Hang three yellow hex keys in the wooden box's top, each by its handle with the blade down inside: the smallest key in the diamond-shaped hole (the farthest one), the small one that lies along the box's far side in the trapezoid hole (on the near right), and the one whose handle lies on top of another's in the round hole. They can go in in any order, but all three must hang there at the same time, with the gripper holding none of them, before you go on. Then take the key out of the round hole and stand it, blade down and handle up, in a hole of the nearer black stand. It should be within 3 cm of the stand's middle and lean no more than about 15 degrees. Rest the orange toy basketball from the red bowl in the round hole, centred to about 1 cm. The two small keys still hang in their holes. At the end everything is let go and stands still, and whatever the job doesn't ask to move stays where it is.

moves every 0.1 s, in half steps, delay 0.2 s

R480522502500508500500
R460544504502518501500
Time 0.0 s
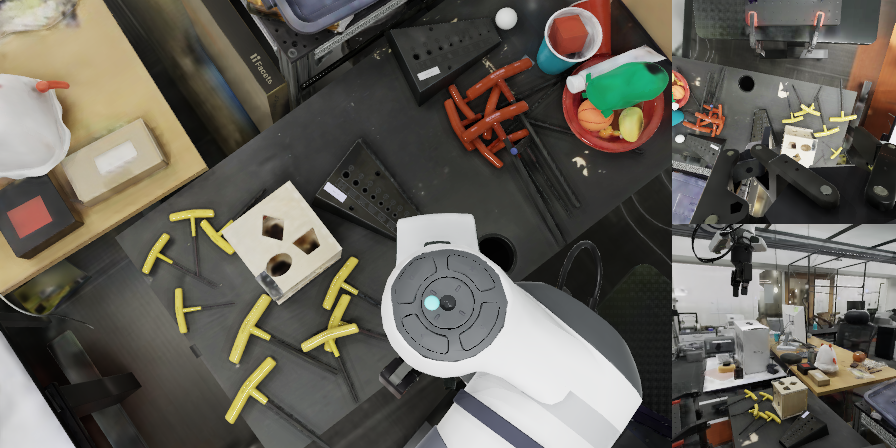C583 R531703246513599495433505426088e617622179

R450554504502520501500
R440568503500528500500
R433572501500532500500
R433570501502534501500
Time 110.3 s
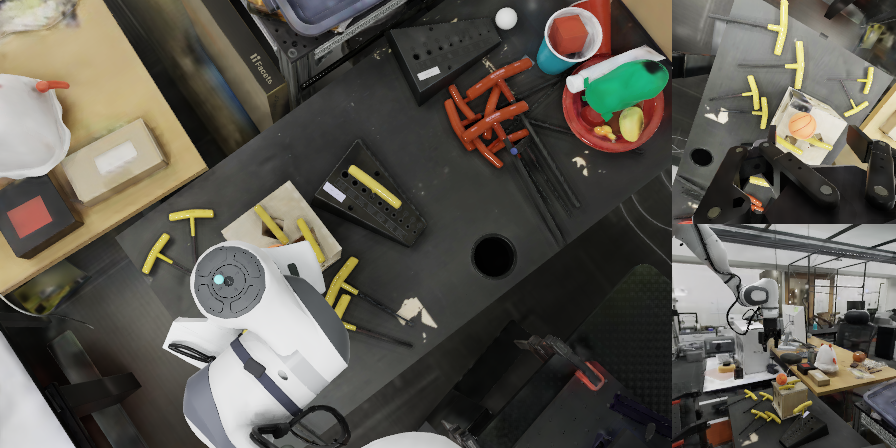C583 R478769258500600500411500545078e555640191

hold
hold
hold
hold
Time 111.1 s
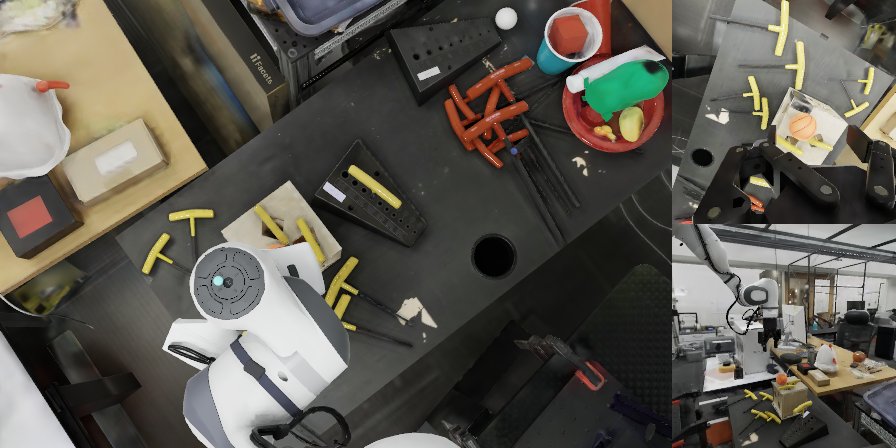C583 R478769257501600500411501545078e555640191

hold
hold
hold
hold
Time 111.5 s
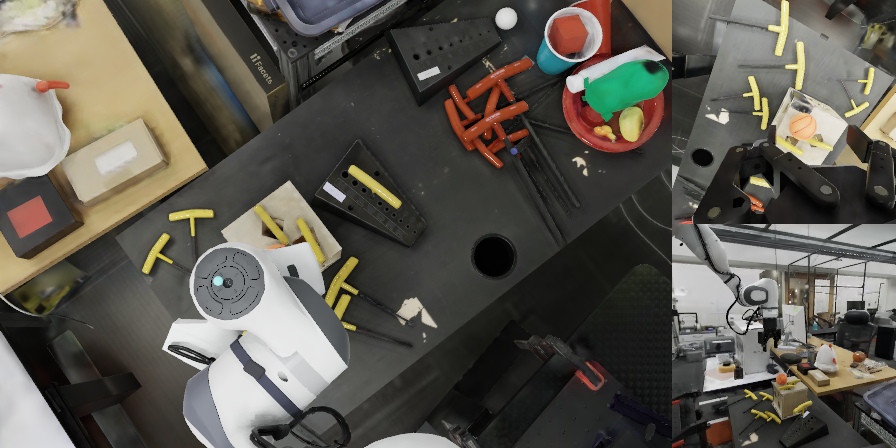C583 R478769257501600500411501545078e555640191

done
